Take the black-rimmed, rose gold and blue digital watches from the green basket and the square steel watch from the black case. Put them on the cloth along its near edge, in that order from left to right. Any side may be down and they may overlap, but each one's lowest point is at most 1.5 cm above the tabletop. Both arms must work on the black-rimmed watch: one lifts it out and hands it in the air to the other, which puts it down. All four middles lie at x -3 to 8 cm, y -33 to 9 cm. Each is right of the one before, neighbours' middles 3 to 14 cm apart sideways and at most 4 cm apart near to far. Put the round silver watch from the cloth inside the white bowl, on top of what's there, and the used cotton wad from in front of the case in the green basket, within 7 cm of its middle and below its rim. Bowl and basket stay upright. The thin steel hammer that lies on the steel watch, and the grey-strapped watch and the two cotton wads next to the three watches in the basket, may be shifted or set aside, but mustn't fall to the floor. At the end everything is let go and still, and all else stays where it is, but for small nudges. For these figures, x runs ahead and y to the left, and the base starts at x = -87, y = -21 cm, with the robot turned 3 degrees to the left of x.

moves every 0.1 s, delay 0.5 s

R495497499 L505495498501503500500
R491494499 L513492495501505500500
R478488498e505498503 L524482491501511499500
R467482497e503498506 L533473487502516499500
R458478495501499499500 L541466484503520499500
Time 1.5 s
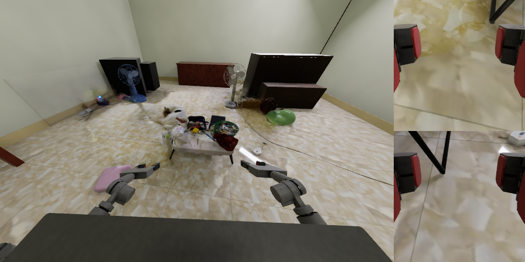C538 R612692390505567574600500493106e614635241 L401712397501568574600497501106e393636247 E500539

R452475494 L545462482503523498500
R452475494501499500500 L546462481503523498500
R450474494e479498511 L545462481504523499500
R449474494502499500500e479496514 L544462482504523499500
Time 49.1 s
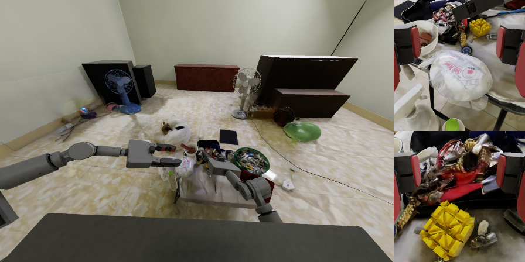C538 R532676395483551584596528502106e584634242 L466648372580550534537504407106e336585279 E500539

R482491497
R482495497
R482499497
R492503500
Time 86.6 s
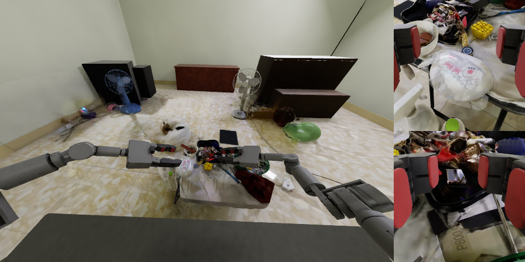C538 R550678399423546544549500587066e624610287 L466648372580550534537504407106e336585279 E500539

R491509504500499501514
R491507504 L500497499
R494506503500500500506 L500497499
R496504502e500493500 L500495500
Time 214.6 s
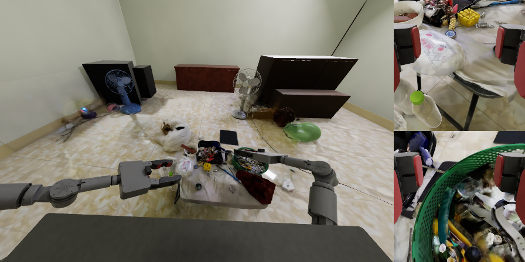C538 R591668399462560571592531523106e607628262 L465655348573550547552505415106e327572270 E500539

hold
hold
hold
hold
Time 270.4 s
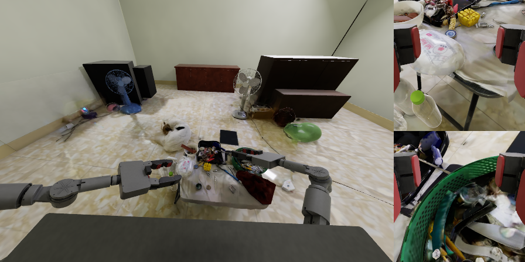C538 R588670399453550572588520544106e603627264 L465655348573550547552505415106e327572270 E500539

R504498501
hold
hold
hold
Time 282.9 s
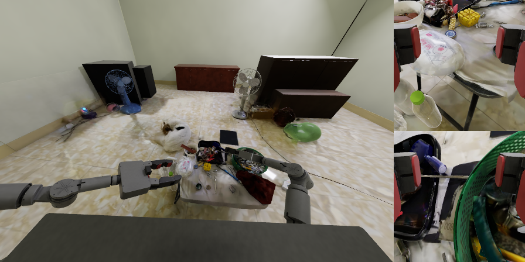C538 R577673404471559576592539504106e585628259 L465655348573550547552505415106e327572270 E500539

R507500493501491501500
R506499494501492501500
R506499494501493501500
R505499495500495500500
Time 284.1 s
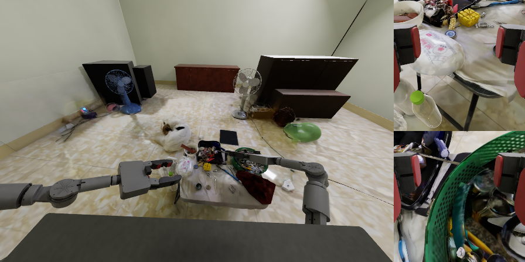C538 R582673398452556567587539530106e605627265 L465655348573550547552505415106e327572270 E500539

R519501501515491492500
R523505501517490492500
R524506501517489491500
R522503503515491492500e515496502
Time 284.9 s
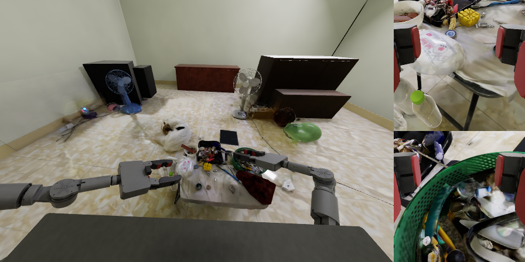C538 R591671397449548571585518550106e611628262 L465655348573550547552505415106e327572270 E500539

R501498500
hold
hold
R501498501
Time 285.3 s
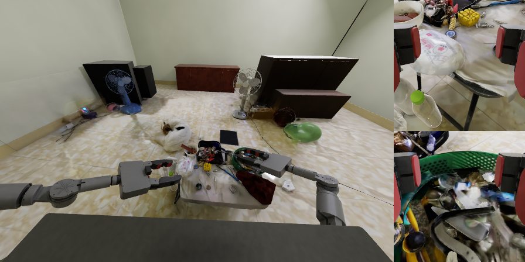C538 R597673397446543573581502559106e616627262 L465655348573550547552505415106e327572270 E500539

R501498501
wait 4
R498502502500499500460
R497504504500500500460
R496507506500500500508
R497510507500500500495
R496512507
R496513507500500500506
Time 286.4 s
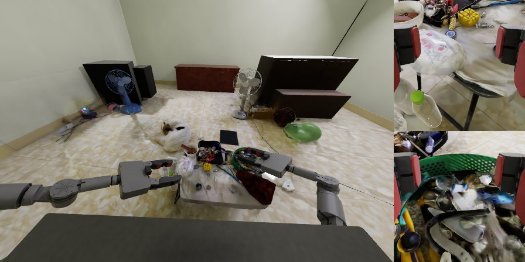C538 R598673398445541573580501560077e617626263 L465655348573550547552505415106e327572270 E500539

R496513505500500500492
R498511503
R500509502500500500509
R500507501500500500488
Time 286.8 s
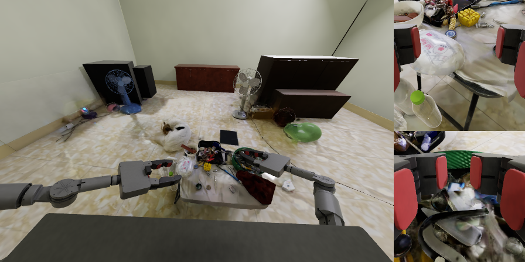C538 R598676400446541573581501559053e617625264 L465655348573550547552505415106e327572270 E500539

R500505500500500500490
R501503500
R500502500500500500483
R500501500500500500488
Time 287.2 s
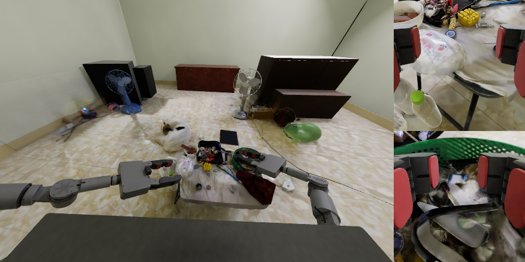C538 R595682402445541573580501560053e617625266 L465655348573550547552505415106e327572270 E500539

R500501500500500499496
R500501500500500500494
hold
R500500500500500500506
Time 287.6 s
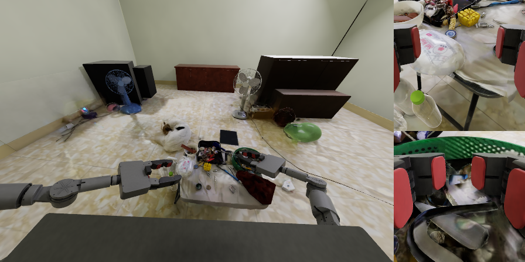C538 R596682403445540574580501559030e618624267 L465655348573550547552505415106e327572270 E500539

hold
hold
R500500500500500500506
R500500500500500500506
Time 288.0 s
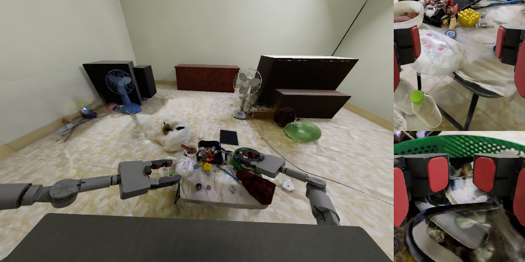C538 R596683403445540574580501559013e618624267 L465655348573550547552505415106e327572270 E500539

hold
R500499500500500500506
R500499500500500500506
R500500500500500500506
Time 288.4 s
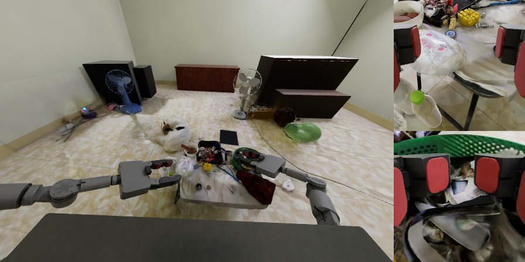C538 R596683403446540574581501559011e618624267 L465655348573550547552505415106e327572270 E500539

R500500500500500500506
R500499500500500500506
hold
R500500500500500500506
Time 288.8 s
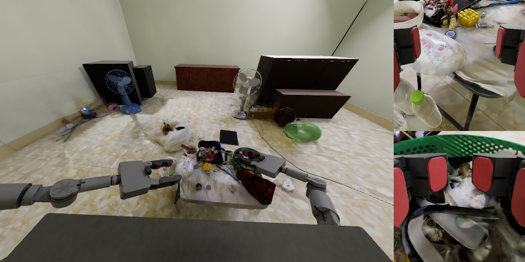C538 R596683403446540574581501559013e618624267 L465655348573550547552505415106e327572270 E500539

R500500500500500500506
R500499500500500500506
R500499500500500500506
R500496501500500500506
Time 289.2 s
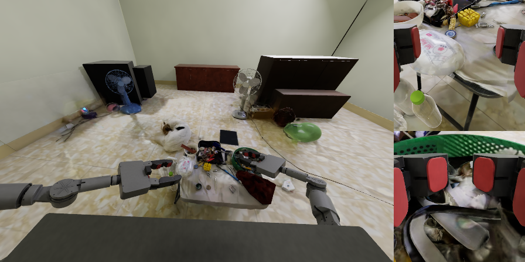C538 R596683403446540574581501559010e618624267 L465655348573550547552505415106e327572270 E500539

R499494501500500500506
R498491502500500500506
R498489504500500500506
R497490504500500500506
R496492504500500500506
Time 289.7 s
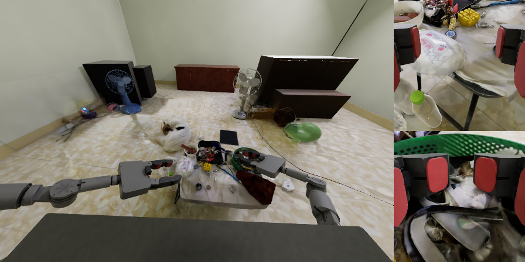C538 R596683403446541573581501559008e618624267 L465655348573550547552505415106e327572270 E500539

R498494503500500500506
R499497501500500500506
R500499500500500500506
R500499500500500500506
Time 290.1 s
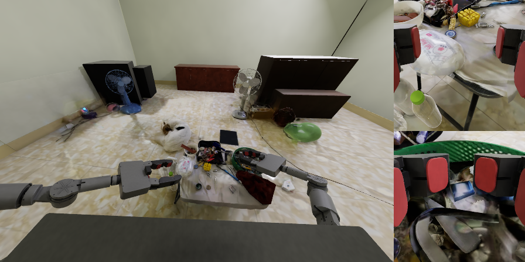C538 R596680403446541573581501559008e617624267 L465655348573550547552505415106e327572270 E500539

R500499500500500500506
R500499500500500500506
R500499500500500500506
R500500500500500500506
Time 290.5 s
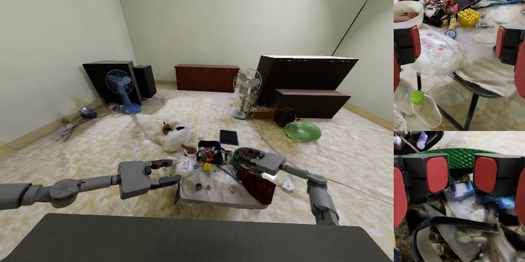C538 R595678404446541573581501559008e617624267 L465655348573550547552505415106e327572270 E500539

R500500500500500500506
R500499500500500500506
R500499500500500500506
R500500500500500500506
R500500500500500500506
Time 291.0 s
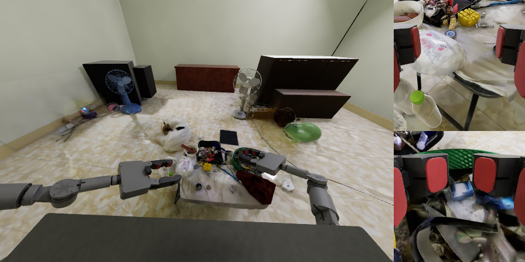C538 R595678404446541573581501559007e617624267 L465655348573550547552505415106e327572270 E500539

hold
R500500500500500500506
R500500500500500500506
R500499500500500500506
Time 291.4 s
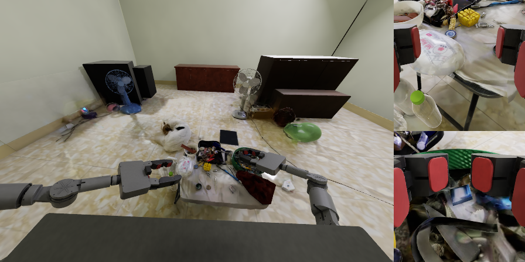C538 R595678404446541573581501559013e617624267 L465655348573550547552505415106e327572270 E500539

R499500500500500500506
R500500500500500500506
R500499500500500500506
R500500500500500500506
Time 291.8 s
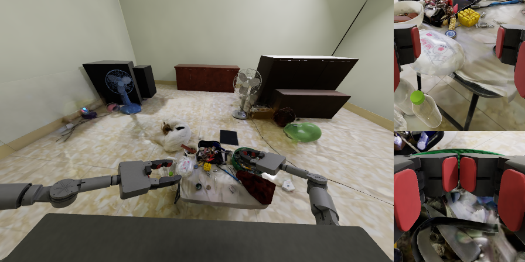C538 R595678404446541573581501559003e617624267 L465655348573550547552505415106e327572270 E500539

R500500500500500500506
R500499500500500500506
hold
hold
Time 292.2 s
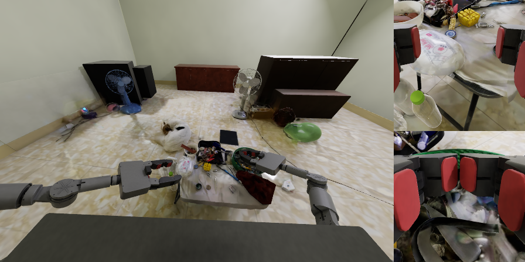C538 R595678404446541573581501559003e616624267 L465655348573550547552505415106e327572270 E500539

R500500500500500500506
R502495499500500500517
R502491497500500500516
R505490493500499500535
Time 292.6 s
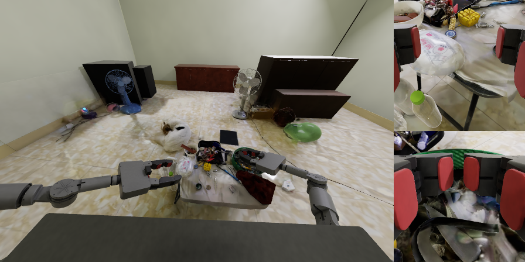C538 R595678404446541573581501559014e616624267 L465655348573550547552505415106e327572270 E500539

R509490490500499500540
R511492489499499499537
R511494488499498499540
R509496490499498499526
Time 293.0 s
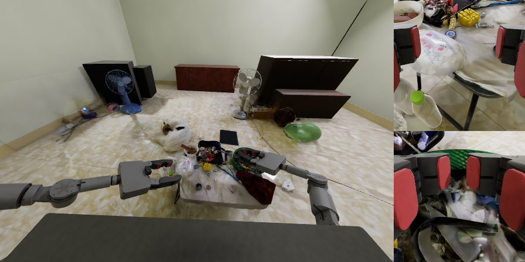C538 R595677404446541573581501559020e617624267 L465655348573550547552505415106e327572270 E500539

R508496493499499499522
R504498496500499500508
R502499499
hold
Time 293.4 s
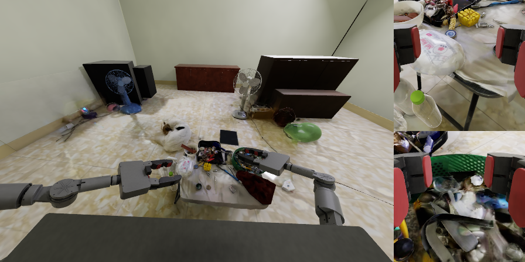C538 R597673400444542572579501561085e618624266 L465655348573550547552505415106e327572270 E500539

hold
hold
hold
hold
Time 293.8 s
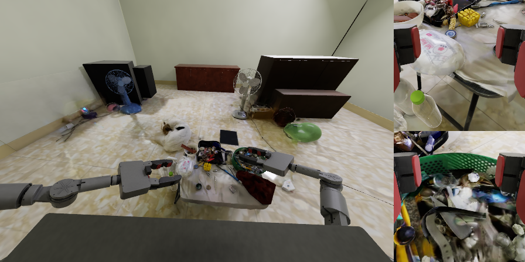C538 R600672397443543571578500562106e621624265 L465655348573550547552505415106e327572270 E500539

R497499499498502501500
R495498499496503502500
R488496499491506504500
R484494499487508506500
R479494497484510508500
R478493497482511509500
R478493497483510508500
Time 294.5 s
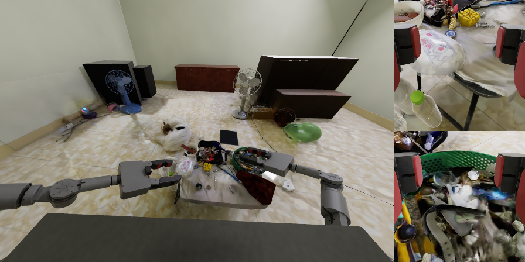C538 R600672397444543571579502561106e620624265 L465655348573550547552505415106e327572270 E500539

R482493499485510507500
R487495499490507505500
R491497499494503503500
R496504500497501501500
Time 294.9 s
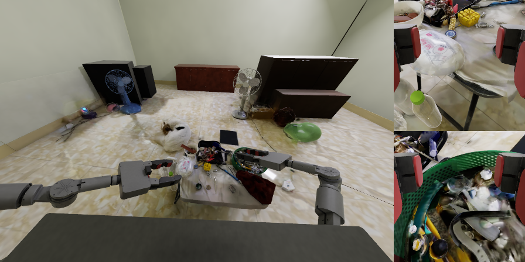C538 R594670396448552568585523547106e614626265 L465655348573550547552505415106e327572270 E500539

R499510501
R500512500
R501512500
R500511500
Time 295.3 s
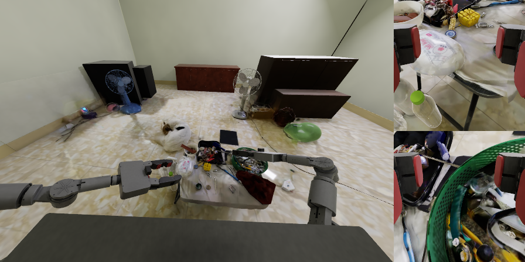C538 R586667396450559564587538532106e609625269 L465655348573550547552505415106e327572270 E500539

R500510500
R500506500
Re495499501
R499500501500502500500e492500500
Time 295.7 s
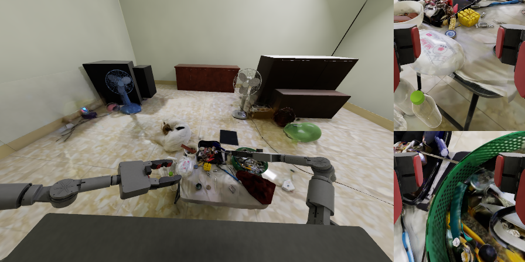C538 R586671396451560563587539531106e609625269 L465655348573550547552505415106e327572270 E500539

R498500501
R496500503499505500500
R494500505500507500500
R491501505500508501500
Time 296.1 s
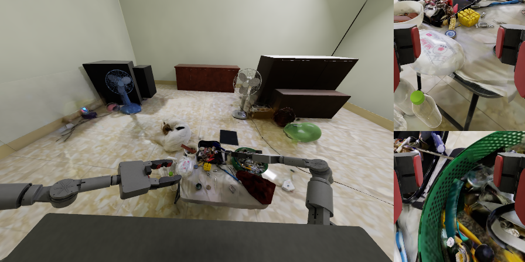C538 R586674397451559564587539531106e608625268 L465655348573550547552505415106e327572270 E500539

R493501506500508500500
R493500506500508500500
R492501505499507500500
R495501503500505500500
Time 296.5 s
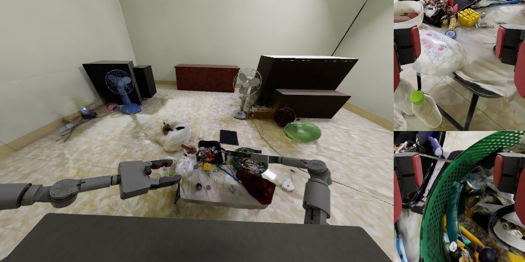C538 R585673398454559566588539526106e604626267 L465655348573550547552505415106e327572270 E500539

R496501502500504500500
R498501501
hold
R500495499
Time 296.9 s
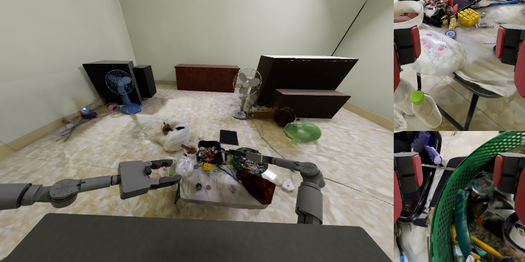C538 R582673401462559571591539516106e595628263 L465655348573550547552505415106e327572270 E500539

R500489500
R503485500501498500500
R506483499503496498500
R512491499508492495500
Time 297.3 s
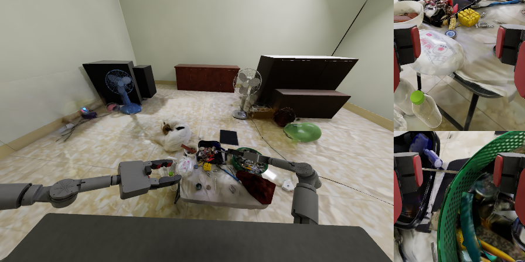C538 R581673402465559573591539512106e591628262 L465655348573550547552505415106e327572270 E500539

R515500498512488494500
R520504498514486493500
R519504498514485493500
R522504498514486493500e527497503
